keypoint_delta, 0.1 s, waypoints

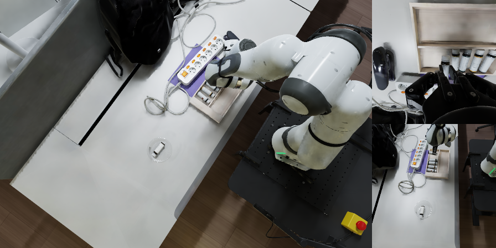R 173 1158 453, -14 98 11, -59 1 -81, 22. Camera 1231, 0 99 16, 100 0 0

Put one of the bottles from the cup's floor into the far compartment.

R499516499487501484513500518
